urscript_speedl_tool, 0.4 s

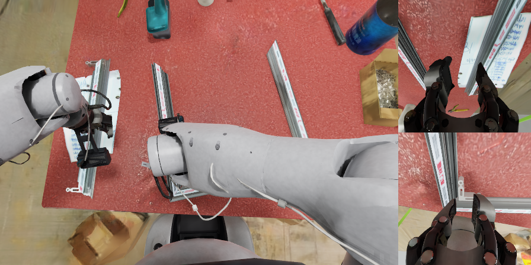R -38 670 58, 0 100 0, 98 0 20, 27. L -279 633 156, 0 100 -1, -99 -1 -17, 38. Camera 753, 0 97 22, 100 0 0

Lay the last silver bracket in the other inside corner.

speedl(in_tool([0.026, 0.083, -0.093, 0.01, -0.01, 0.01]), a=5) # right
rq_move(127) # right
speedl(in_tool([0.000, 0.000, 0.000, 0.00, 0.00, 0.00]), a=5) # left
rq_move(174) # left
